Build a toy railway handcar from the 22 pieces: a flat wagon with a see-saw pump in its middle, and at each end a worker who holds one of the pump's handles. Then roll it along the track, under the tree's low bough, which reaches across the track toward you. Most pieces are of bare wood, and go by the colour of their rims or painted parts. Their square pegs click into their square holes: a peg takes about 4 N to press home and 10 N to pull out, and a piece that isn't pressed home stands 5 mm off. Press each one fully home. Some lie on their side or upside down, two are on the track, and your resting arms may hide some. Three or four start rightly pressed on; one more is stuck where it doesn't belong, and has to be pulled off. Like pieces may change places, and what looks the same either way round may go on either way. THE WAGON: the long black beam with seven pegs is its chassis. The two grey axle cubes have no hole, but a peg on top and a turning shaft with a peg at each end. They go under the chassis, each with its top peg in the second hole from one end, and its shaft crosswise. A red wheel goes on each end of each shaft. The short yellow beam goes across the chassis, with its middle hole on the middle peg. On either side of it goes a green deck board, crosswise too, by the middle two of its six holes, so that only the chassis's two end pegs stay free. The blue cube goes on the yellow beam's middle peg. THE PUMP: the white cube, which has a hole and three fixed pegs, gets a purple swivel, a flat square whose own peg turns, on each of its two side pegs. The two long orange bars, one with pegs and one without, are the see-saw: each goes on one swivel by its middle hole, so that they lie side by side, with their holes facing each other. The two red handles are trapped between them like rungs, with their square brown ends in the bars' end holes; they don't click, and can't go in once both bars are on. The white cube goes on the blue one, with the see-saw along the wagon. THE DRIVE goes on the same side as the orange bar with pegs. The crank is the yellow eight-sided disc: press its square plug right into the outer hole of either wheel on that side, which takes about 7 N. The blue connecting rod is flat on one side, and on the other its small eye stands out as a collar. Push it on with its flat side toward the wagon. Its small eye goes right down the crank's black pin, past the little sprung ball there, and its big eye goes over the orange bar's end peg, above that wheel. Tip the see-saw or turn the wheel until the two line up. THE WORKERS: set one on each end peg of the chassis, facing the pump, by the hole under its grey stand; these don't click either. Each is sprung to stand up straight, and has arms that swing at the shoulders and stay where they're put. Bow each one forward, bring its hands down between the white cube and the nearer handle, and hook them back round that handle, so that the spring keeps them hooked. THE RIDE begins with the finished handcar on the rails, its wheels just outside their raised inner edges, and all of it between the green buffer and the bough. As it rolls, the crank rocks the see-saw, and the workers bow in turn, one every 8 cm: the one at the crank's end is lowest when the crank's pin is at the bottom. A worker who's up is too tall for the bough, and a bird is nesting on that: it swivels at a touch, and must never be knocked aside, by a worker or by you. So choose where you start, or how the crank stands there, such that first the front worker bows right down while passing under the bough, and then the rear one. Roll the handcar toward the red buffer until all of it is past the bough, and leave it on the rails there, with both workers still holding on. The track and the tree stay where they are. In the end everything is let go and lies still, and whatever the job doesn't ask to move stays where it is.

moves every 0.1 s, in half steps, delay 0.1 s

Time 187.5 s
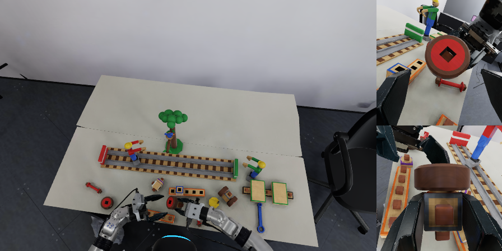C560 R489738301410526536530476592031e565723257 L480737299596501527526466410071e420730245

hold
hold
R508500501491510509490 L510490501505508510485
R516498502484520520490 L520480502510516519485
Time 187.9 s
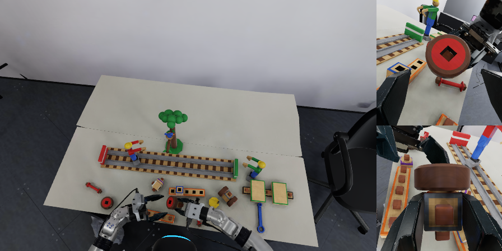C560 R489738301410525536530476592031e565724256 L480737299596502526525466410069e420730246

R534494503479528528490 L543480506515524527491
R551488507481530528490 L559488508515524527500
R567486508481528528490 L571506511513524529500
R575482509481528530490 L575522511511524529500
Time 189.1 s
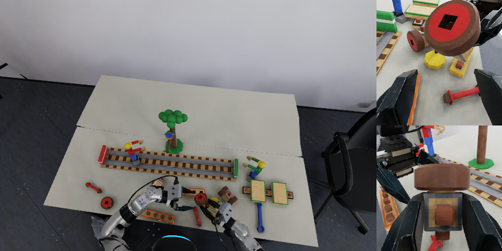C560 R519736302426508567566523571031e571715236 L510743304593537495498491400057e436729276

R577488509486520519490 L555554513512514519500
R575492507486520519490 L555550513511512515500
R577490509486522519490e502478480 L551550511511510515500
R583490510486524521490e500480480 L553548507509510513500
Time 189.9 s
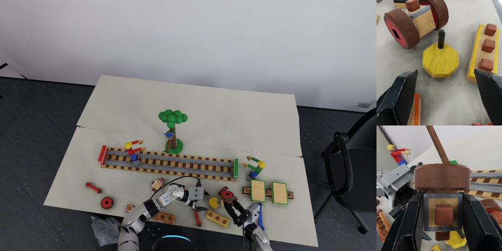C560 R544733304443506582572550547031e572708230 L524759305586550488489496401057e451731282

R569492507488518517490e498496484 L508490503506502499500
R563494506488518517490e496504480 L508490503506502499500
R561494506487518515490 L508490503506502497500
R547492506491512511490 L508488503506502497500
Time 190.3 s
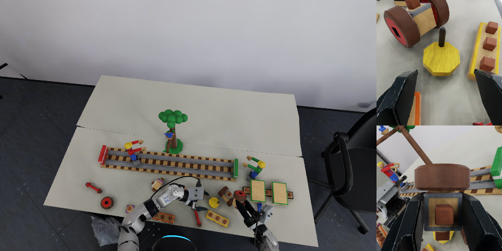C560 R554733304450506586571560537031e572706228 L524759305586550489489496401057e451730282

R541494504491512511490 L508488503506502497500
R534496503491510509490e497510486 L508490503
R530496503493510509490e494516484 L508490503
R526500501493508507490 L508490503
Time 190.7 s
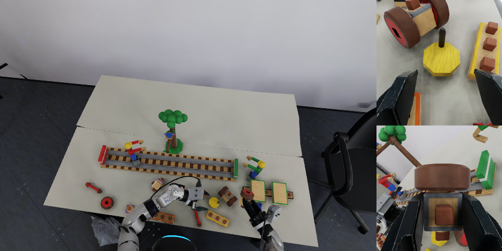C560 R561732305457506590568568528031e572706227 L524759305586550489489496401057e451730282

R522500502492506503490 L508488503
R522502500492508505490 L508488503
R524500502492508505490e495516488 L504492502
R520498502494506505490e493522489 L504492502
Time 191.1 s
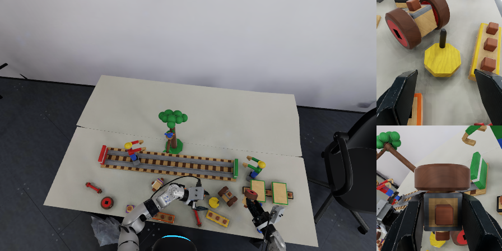C560 R563732305459508591567570524031e571708225 L524759306586550489489497401057e451730282

R514502501 L506492501
R506502499 L506492499
R506502499 L506492501
R506500499 L506492501
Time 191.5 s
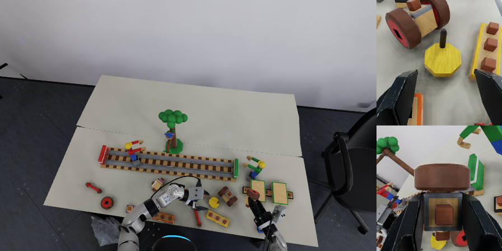C560 R565731305461508592566572522031e570711224 L524759306586550489489497401057e451730282

R506502499 L506492501
R506502499 L506492501
R504502500 L506492501
R504502498 L504494502
R504502498 L502494502
L504494502
L502494500
L502496500
L504494500
L504496502
L502496502
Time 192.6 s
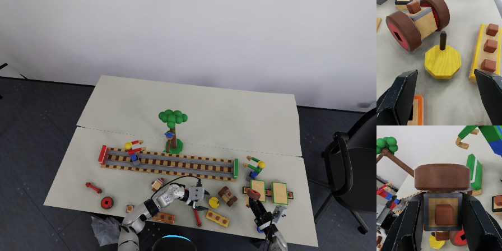C560 R565732305461509592566572521031e570710224 L524758306586550489489498401057e452730282

L502496502
L502496500
L502496502
L502496500
L502496500
L514502501
L526508499502502496500
L526510501
L518512502
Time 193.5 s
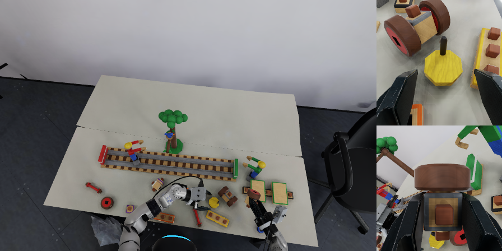C560 R565732305461509592567572521031e570710224 L528759305587548489488498401057e454731282

L516508500
L516508500
L516508498
L516508500
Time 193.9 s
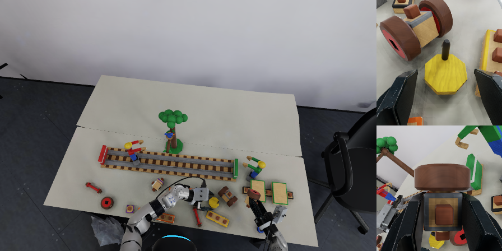C560 R565732305461509592567572521031e570710224 L530761306587548489488498401057e456731282

L516508498
L512506499
L506504499
hold
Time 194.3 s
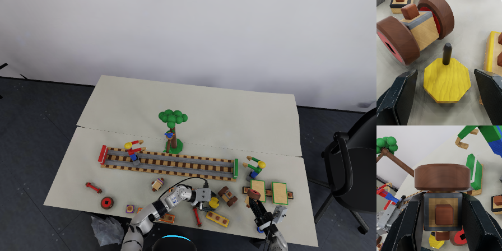C560 R565732305461509592567572521031e570710224 L532762306587548489489498401057e459731282

hold
hold
L504498500
hold
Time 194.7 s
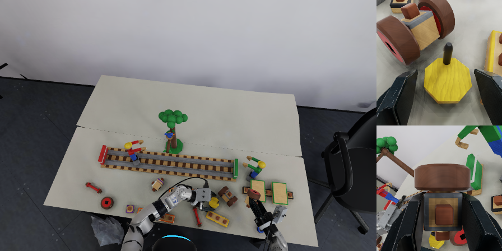C560 R565732305461509592567572521031e570710224 L532762306587548489488499401057e459731282

hold
hold
hold
L500500498502500500460
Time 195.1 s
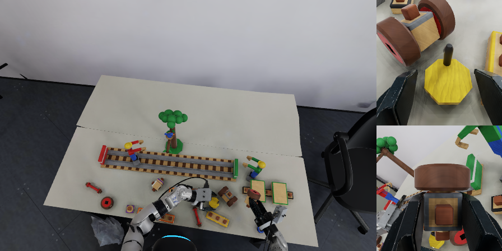C560 R565732305461509592567572521031e570710224 L532762306587549489488499401057e459731282

L500500500502500500460
L500498498502500500460
L500500498500500500460
L500500498500500500460
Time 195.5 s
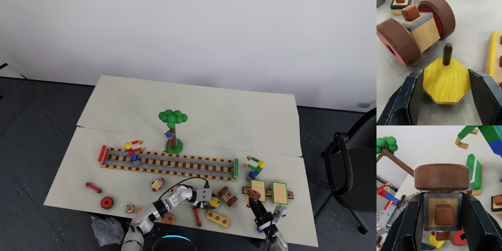C560 R565732305461509592567572521031e570710224 L533762306587549490488500401043e459731282

L498502500498500500460
hold
hold
hold
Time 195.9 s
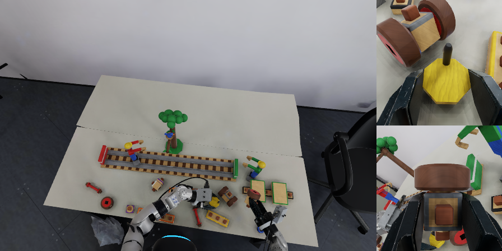C560 R565732305461509592567572521031e570710224 L532762306587549490488500401043e459731282

hold
R471502507491502511490 L498484500
R441506512480504520490 L498468500
R447502509484504520490 L502468498
R443500510488502517490 L488460501500492498490
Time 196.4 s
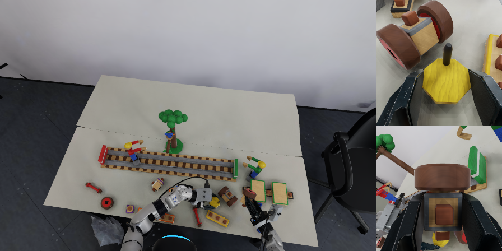C560 R560733306462513591563576515031e570712223 L532760305586549489487500401043e458731283

R433502513489502513490e480554496 L474454503500486498490
R419502512488502517490 L466444503500482498490
R413504510487500513490 L458450500498478498490
R411508511485500511490 L444460501498472498490
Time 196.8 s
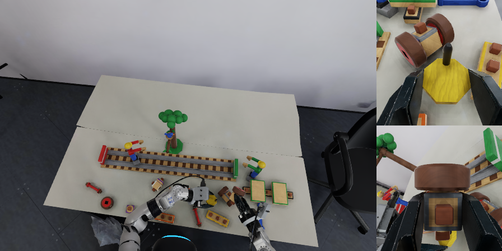C560 R549733308463516592556582508031e566721223 L528753306587549496495501400043e452730282

R411510511485500513490 L436466502498470498490
R411510511485500515490 L434468502500470498490
R409510511486500517490e461560530 L432470505500470498490
R408510509487500515490e455562533 L430476505500470498490
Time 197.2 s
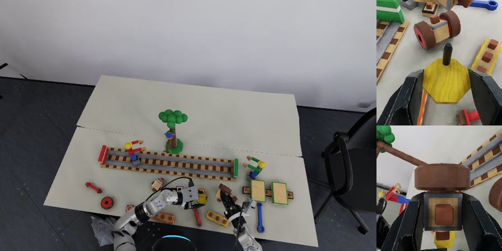C560 R534734312463520591549587500031e561731227 L515747307586549513515499401043e442732277

R408510507487500513490 L428478505500468498490
R406510507487498511490 L424482507500468500490
R406508507487498513490 L424482507502470500490
R404508507485498513490 L420486508502468500490
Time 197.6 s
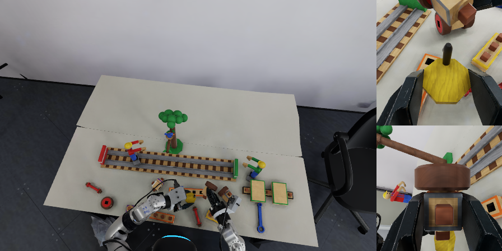C560 R520736314463524590541591493031e552740233 L503745308582549528533499406043e434733270

R402508505485498515490 L418488506502468500490
R406504505485498515490 L420488508500470500490
R436504500491498509490 L418490508502470500490
R463500496e471510507 L416492508500468500490
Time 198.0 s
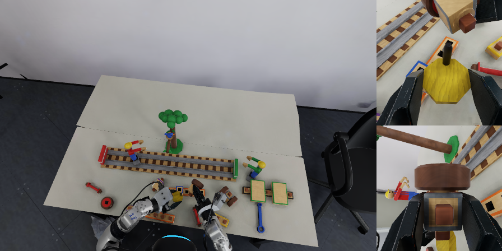C560 R508737316463528589534593484031e543746239 L489744309576549543550498413043e428733262

R479498494 L416494506502468500490
R481494494502494502490 L416492508502468500490
R485492495 L412498509502468502490
R483490494 L414496508502470502490
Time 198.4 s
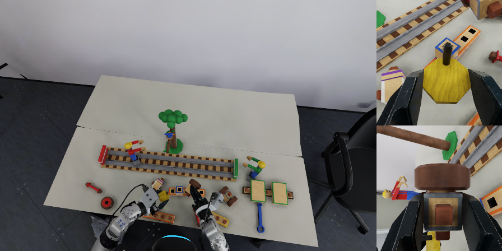C560 R508738316464530588534592483031e541746239 L475744310566549556566497425043e424733252

R483490494502494502490 L412500509502470502490
R481490494502494502490 L410500507502470502490
R481490494502494502490 L408504507502468502490
R481490494502494504490 L404506509502468504490
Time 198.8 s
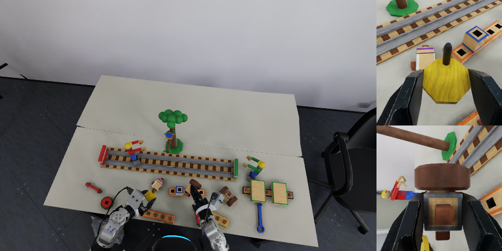C560 R508738316464530588535592483031e541746239 L463744310557549566577497436043e422731244

R481490494502494504490 L404508509500468504490
R481488494504494504490 L404510507500468504490
R482488496504496504490 L434508504500478502490
R481490494502494504490 L434510502498478502490
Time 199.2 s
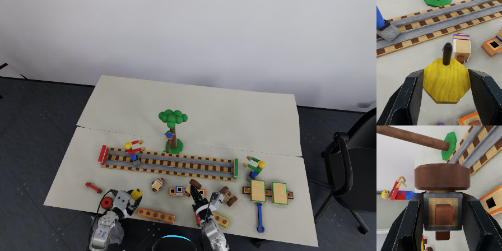C560 R508738316464530588535592483031e541746239 L447746312543548576588497452043e421730237

R481490494502494502490 L426514501498474502490
R481490494502494502490e484504500 L408520501496468502490
R481490494502494504490e484506500 L434514498498478502490
R483490496502496504490 L434516500498478504490
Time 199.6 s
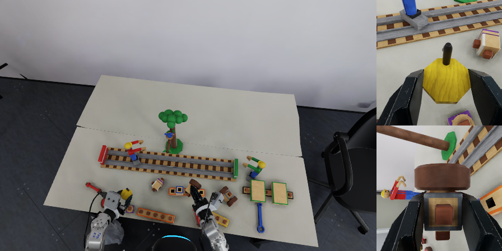C560 R507738316463529588534593483031e541747239 L436747313532548581593497464043e422730234

R483490496 L430518499498476502490
R483490496 L423522497496474502490
R483490494502494502490 L433518496496478502490
R481490494504494502490 L443518495496480504490
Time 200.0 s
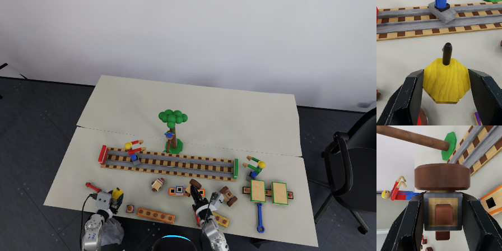C560 R508738316464530588535592483031e540747239 L426750314522548585597496476043e423731234

R481490494502494504490 L451516495496482504490
R481490494502494504490 L459514494496484504490
R481490494502494504490 L465510495496486502490
R482490496504494504490 L469510495498488502490
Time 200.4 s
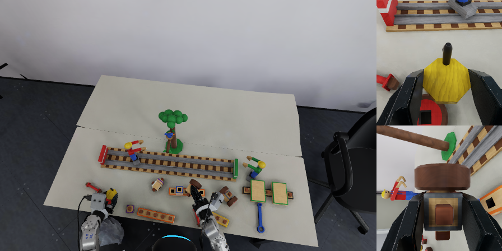C560 R508738316464530588535592483031e540747239 L420752314515549586599497484043e423731234

R482490496504494504490 L471510495498488502490
R481490494502494502490 L471510493496488504490
R481490494 L473508495496490504490
R481490494 L475508494496492504490
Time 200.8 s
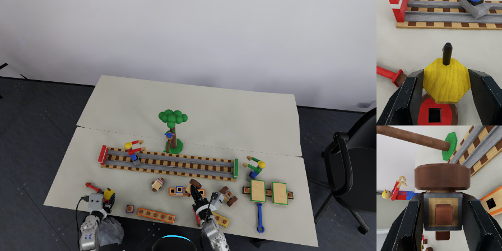C560 R508738316464530588535592483031e540747239 L417753315511549587599496490043e424732234

R479488494504494504490e486504501 L481508494496494502490
R479486494504494504490e486504499 L485504493
R482486496504496504490 L489504493
R483488496504496502490 L491504493
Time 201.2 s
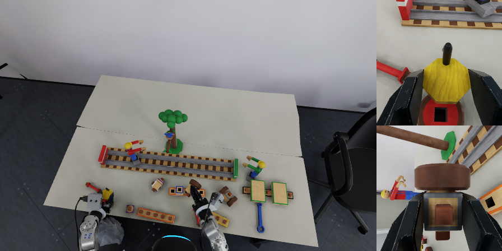C560 R508738316464530588535592483031e539747239 L416753315509549587600496492043e424732234

R481488494504494502490 L491502493
R481488494502494502490 L491502493
R481488494502494504490 L491502493
R481488494502494504490 L491502493
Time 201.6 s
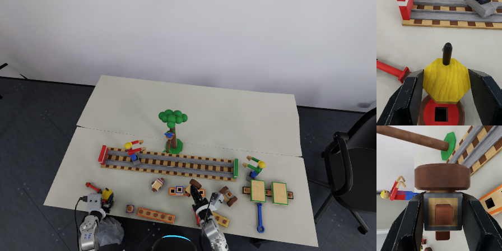C560 R508739316464530588535592483031e539747239 L416753315509549587600496492043e424732234

R479486494504494504490 L491502493
R479486494504494504490 L493502495
R479486494504494504490 L496500496
R479486494504494504490
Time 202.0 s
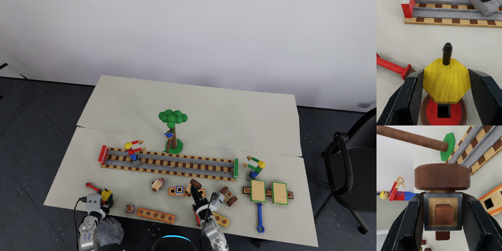C560 R508739316464530588535592483031e539747239 L415754314508550586600497493043e423732234

R479486494504494504490
R479486494504494504490
R479488494502494504490
R479488494502494504490
R483490496502494504490
R485490495502496504490
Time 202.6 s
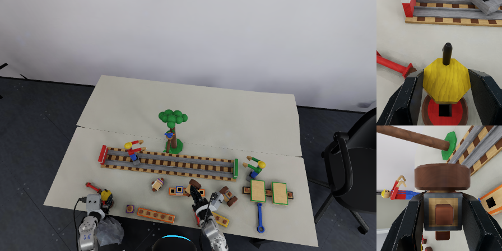C560 R507738316464530588535592483031e539747239 L415754314508550586600497493043e424732233

R485490495
R485490495 L501498490
R485492495 L500498480502500502490
R485492495 L500496476
R486492497 L500496482
R486492497 L501498488
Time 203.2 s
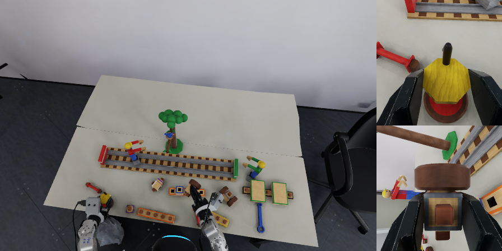C560 R507738316463529588535592484031e538747239 L414754310507550586600499493043e424731230

R486492497 L501506490
R485494495 L501510490504500500490
R485494495 L499512488
R490494497 L501512492
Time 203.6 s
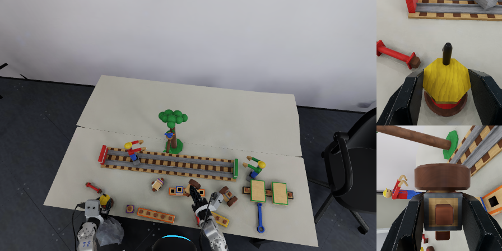C560 R507738316463529588534593484031e538747239 L414754308507548587600499493043e425731228

R492494497 L501510494
R492494497 L502508498
R492494497 L502508498
R492494499 L502508498
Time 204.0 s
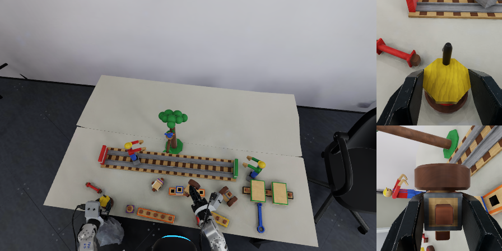C560 R506738316463529588534593484031e538747239 L414755308506548587600500493043e426731227

R492494499 L500506496
R494496499 L500506498
R494496499 L500506498
R494496499 L500506498
R494498499 L502506498
R496498498 L502506498
R496496498 L502504498
R496496498 L502504498
R496498498 L502504498
R496498498 L502504498
R496498498 L502504498
R496496498
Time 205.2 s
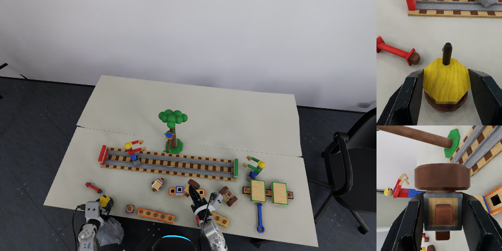C560 R506737316462529588534593484031e538747239 L414755308507548587600499493043e426731227

R496498498
R496498498
R496498498 L502502498498502498490
R496498498
R496498498
R496498498
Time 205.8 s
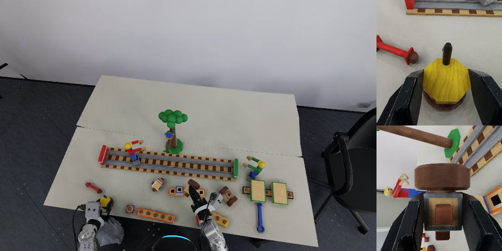C560 R506737316462529588534593484031e538747239 L415755307508549587600498492043e426731227

R496498498
R496498498
hold
hold
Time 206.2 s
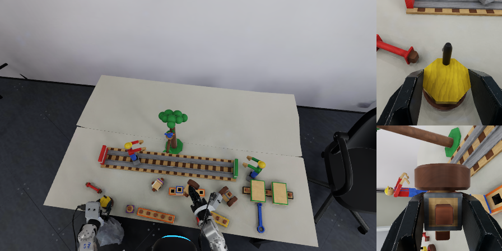C560 R506737316462528588534593485031e538747239 L415755307508549587600498492043e426731227

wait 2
L500504500
L500508500502502500490
L500510500
L502512500
L502512500
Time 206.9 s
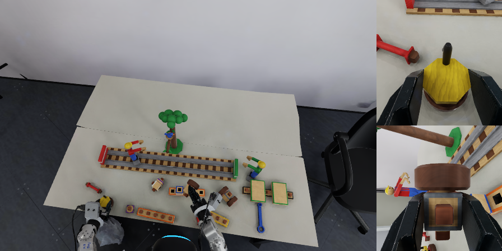C560 R505737316462528588534593485031e538747239 L414756307508548587600498491043e426731227

L502512500
L502510500
L502508500
L504504500
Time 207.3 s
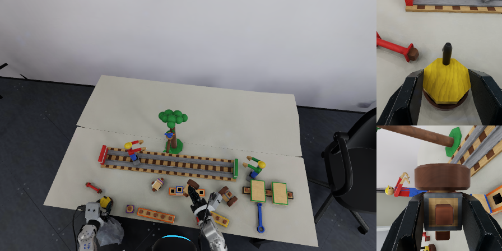C560 R505737316462528588534593485031e538747239 L414757307509548587600498491043e426732227

L504504500
L504504500
L504504500
L504504500
L504504500
L504504500
L504504500
L504504500
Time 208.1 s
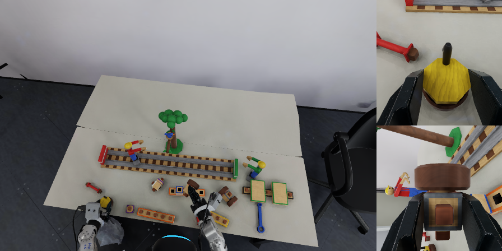C560 R505737316462528588534593485031e538747239 L414757307508548587600498491043e426732227

L504504500
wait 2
L499512494494500499490
L499522488492498497490
L498528484489498495490
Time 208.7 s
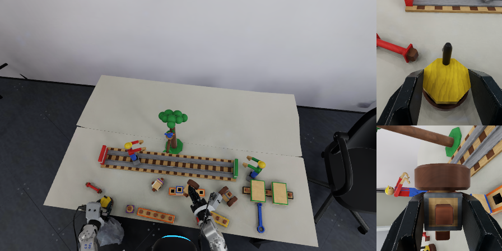C560 R505737316462528588534593485031e538747239 L414758308508548587600499491043e426732227

L498530482487498495490
L498532480485498495490
L498532480485496495490
L496532478485496495490
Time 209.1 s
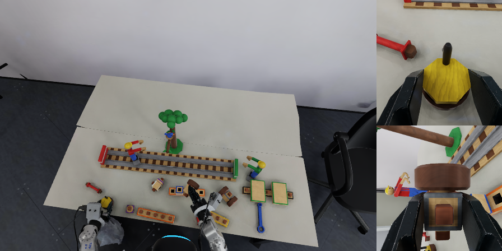C560 R505737316462528588534593485031e538747239 L415759307509549587600498491043e426732227

L496536476483496496490
L495540474482494496490
L495540474482494496490
L495540474481496494490
L495538474483496494490
L495538474483496496490
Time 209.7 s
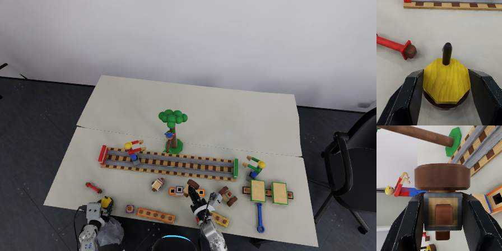C560 R505737316462528588534593485031e538747239 L415759307509548587600498491043e426732227

L495538474483494496490
L495538474482494496490
L495538474481494494490
L497538474481494494490
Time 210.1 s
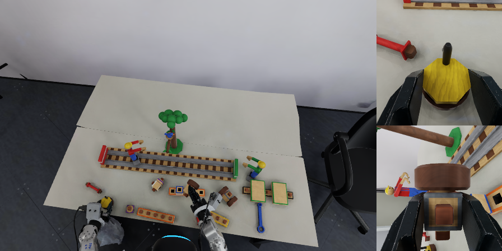C560 R505737316462528588534593485031e538747239 L415759307509548587600498491043e426732227

L497538474481494494490
L495538474481494494490
L495538474483494494490
L495538474483494494490
L495538474481494494490
L495538474481494494490
L495538474481494494490
L495538474483494494490
L500500500500500500490
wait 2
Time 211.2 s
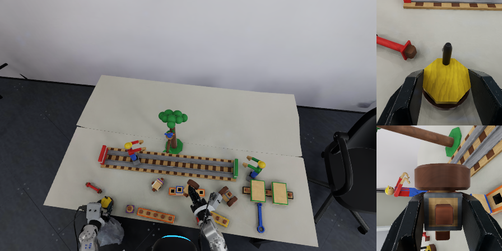C560 R505737316462528588534593485031e538747239 L415759307509548587600498491043e426732227

L500506496
L500506496
R498498500500498500490 L500490496
R494496499502496502490 L500472496
R494496499 L508448495504510504490
